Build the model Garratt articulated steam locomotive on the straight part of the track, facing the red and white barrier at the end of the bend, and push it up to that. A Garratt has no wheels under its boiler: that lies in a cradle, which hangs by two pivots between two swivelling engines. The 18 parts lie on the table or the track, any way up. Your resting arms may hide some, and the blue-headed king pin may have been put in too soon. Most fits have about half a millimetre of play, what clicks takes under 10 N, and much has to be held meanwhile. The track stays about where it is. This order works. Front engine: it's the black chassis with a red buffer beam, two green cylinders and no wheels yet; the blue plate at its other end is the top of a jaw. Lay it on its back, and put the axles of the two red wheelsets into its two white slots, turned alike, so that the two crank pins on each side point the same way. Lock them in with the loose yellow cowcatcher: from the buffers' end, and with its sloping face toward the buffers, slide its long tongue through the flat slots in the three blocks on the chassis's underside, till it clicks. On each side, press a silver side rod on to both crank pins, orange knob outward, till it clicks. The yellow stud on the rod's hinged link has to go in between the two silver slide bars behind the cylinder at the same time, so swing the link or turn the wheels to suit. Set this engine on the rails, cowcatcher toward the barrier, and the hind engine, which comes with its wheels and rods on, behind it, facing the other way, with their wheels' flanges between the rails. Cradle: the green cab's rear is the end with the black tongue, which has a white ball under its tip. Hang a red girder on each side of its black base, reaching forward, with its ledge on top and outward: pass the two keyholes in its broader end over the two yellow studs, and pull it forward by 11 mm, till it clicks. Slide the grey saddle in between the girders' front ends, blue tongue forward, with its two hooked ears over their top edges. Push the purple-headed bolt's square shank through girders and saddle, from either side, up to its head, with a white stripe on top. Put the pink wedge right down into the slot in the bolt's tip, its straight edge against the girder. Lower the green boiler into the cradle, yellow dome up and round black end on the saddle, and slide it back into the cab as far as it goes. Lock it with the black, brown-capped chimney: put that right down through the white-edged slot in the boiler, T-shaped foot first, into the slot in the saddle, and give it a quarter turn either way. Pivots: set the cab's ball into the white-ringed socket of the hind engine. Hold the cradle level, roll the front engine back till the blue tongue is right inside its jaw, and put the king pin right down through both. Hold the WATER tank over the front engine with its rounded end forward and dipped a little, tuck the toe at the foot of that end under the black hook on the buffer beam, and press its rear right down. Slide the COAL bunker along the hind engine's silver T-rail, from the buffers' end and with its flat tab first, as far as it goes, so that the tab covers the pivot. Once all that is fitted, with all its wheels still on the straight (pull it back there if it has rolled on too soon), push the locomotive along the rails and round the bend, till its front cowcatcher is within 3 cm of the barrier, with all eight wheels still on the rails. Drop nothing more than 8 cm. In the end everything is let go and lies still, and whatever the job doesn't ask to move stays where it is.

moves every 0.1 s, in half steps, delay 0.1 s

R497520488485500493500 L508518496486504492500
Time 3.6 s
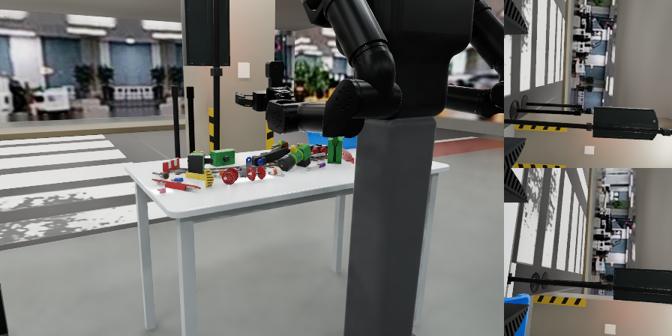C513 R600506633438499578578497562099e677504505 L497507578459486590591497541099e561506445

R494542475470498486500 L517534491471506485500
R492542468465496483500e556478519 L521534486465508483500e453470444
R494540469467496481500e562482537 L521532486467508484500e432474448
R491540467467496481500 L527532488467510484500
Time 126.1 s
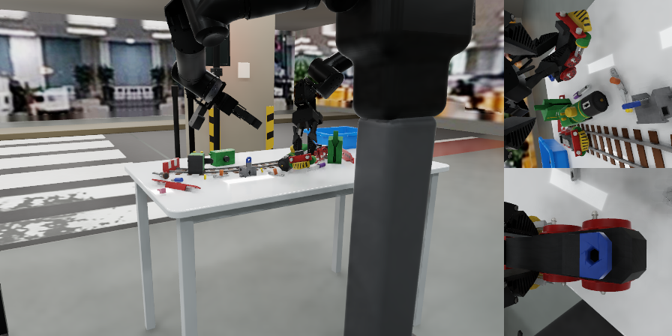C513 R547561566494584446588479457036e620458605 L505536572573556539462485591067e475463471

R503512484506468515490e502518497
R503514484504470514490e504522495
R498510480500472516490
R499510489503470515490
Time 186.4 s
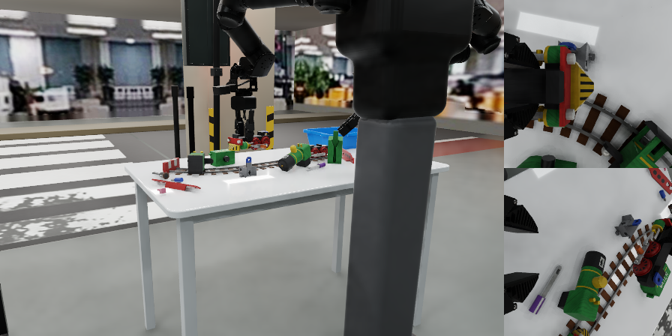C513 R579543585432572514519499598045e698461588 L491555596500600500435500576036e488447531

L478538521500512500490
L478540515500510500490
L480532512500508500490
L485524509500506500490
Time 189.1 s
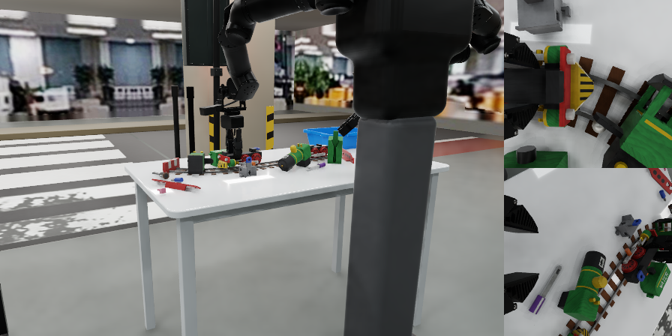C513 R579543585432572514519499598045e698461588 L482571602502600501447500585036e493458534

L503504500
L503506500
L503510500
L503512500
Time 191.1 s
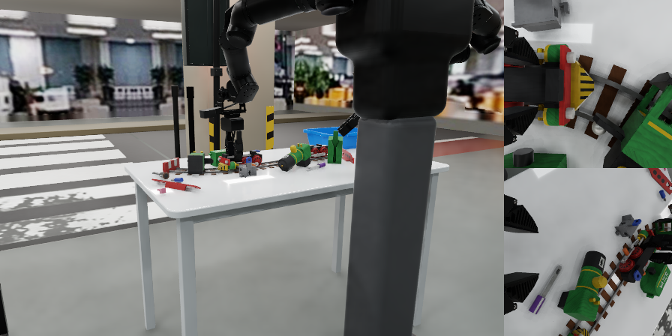C513 R579543585432572514519499598045e698461588 L483573602503600501447500585045e493458534

L495418506
L498426506
L500458503
L499484502
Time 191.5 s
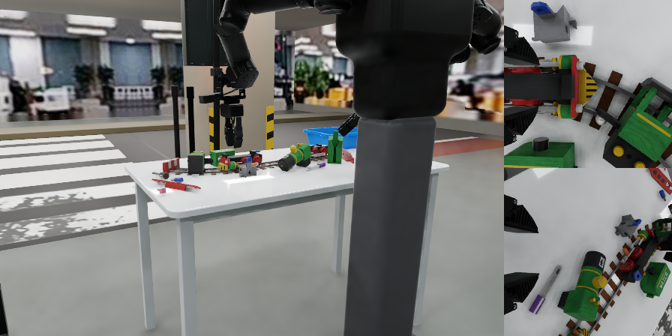C513 R579543585432572514519499598045e698461588 L482559602502600501447500585045e489450532

hold
hold
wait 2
R497496510511486496500
R494492521519472492500
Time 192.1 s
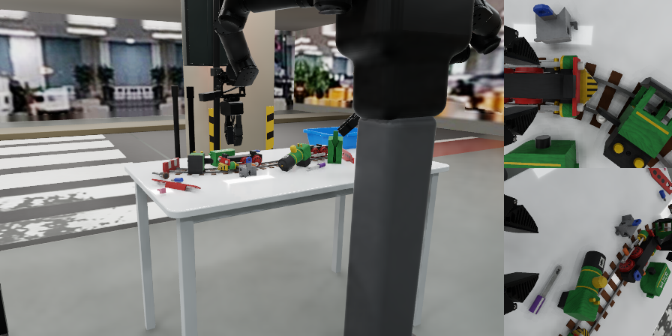C513 R580544586432573513515496599045e698460589 L482558602502600501447500585045e489449531

R489484527522470492507
R490484528525470492507
R490484528526468490507
R489484527526466490500
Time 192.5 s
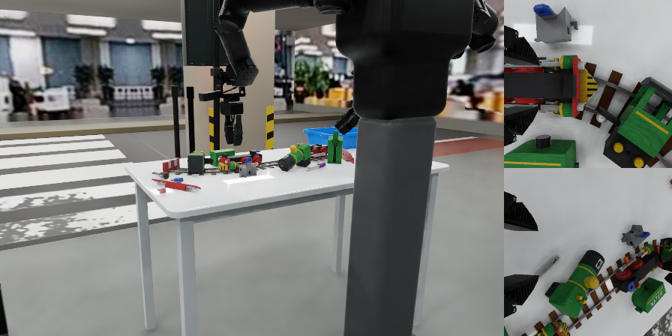C513 R578541591435575511495481598051e696458591 L482558602502600501447500585045e489449531

R488484531527462491500
R492486529527460488500
R494488526524466489500
R493488525523470490500
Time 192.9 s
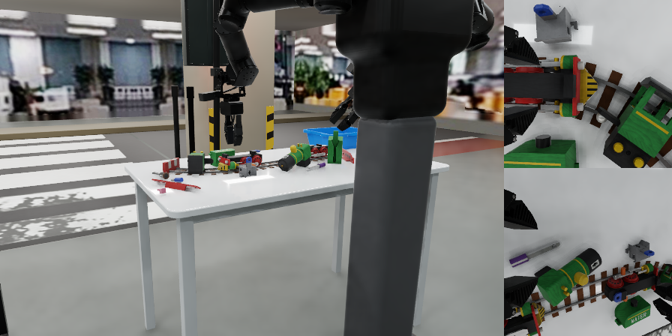C513 R576538597438578508466464587053e693456594 L482558602502600501447500585045e489449531

R495494519517476491500
R495496516513480493500
R496496515512480494500
R496498517514478496500
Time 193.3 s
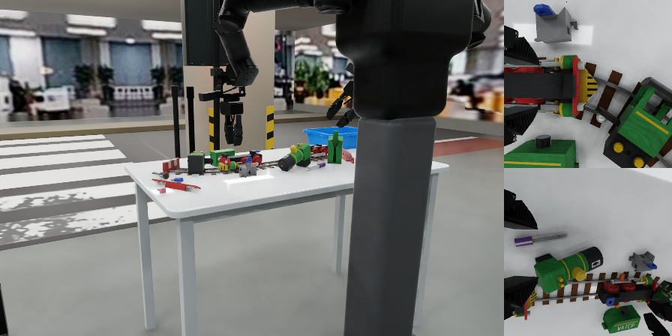C513 R575536601441580507448455573053e691454596 L482558602502600501447500585045e489449531

R495500522518472494500
R496502525519466492500
R495502529520464491500
R497502533523462490500e482480516
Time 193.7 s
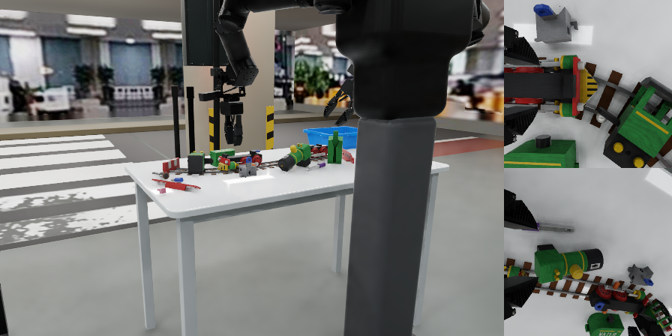C513 R574536606444582505430449551053e689452598 L482558602502600501447500585045e489449531

R495502529519464492500e480480515
R497504529517468491500
R496504530518470494500
R496502527518468494500
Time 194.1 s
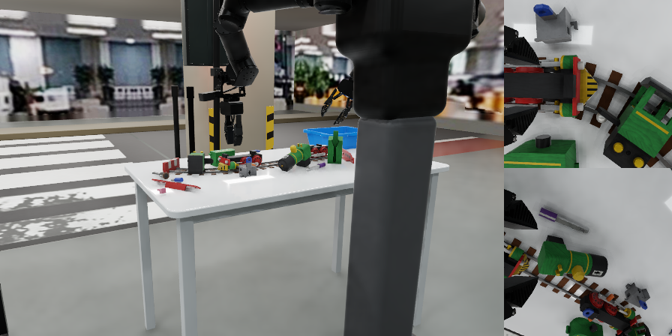C513 R573536611446584503419448527053e686449600 L482558602502600501447500585045e489449531

R497502529516466493500
R493502531518466494500
R495502535521466493500
R496502530519462492500
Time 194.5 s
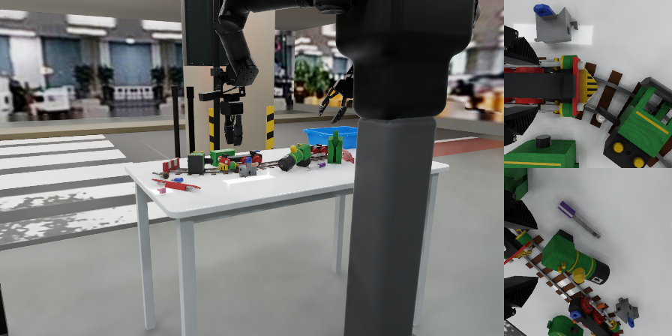C513 R571536616449586501414449499053e681447603 L482558602502600501447500585045e489449531

R495502532518462494500
R494502536518462494500
R498502524511478496500
R497500513
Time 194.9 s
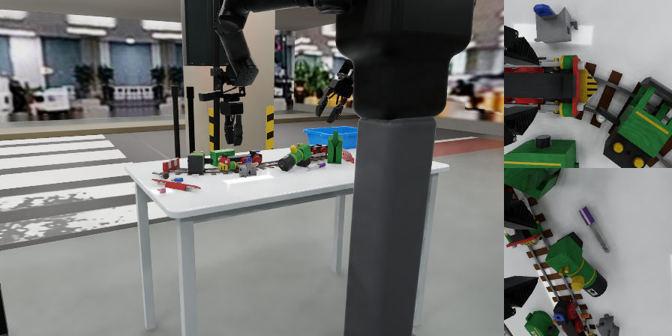C513 R570536622453588498416455469053e674444606 L482558602502600501447500585045e489449531

R502502501
hold
R498502512508484496500
R495502522515468494500
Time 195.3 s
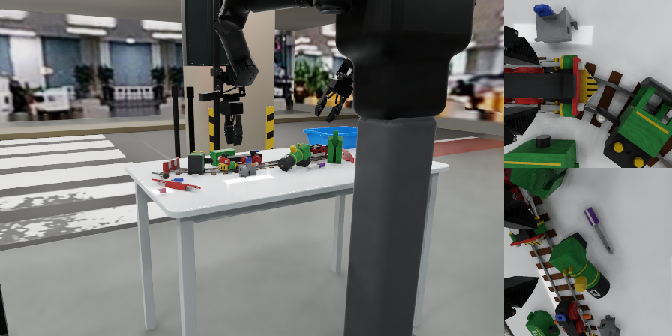C513 R570536622454589498417456466053e672444607 L482558602502600501447500585045e489449531

R492498529515464494500
R495498532514464496500
R495500532514466496500
R496500530514468496500
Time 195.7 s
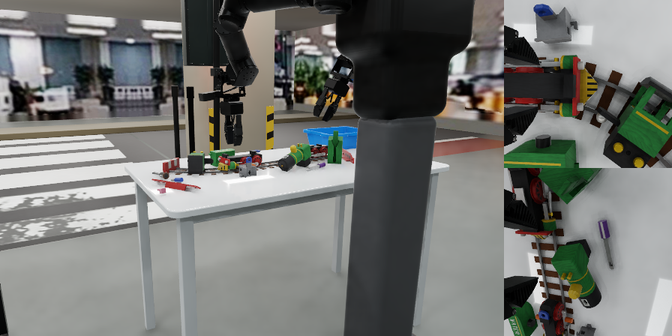C513 R569536627458590496428463441053e664441610 L482558602502600501447500585045e489449531

R494500526514466496500
R495500529514466496500
R493500531514462496500
R494502533515456497500
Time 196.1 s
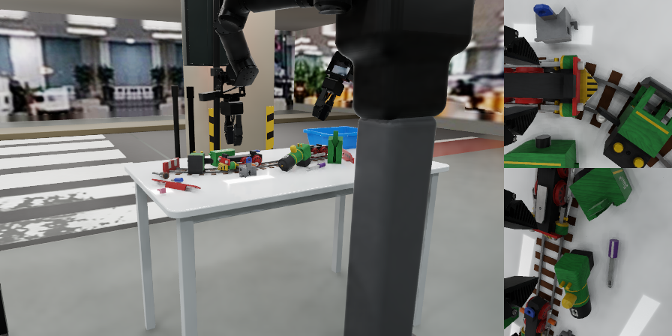C513 R568536632461592494446472421053e655438611 L482558602502600501447500585045e489449531

R492504529514460496500
R494506523511468496500
R495510519510474498500
R498514519507478498500
